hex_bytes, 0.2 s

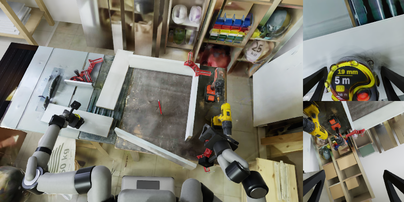R 263 750 226, 4 61 79, -86 -38 34, 89. L -437 1138 418, 17 93 33, 89 0 -46, 81. Camera 1172, 1 90 43, 100 -2 0

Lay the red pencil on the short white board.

8008008008008008000328017E97D180E7FF803195
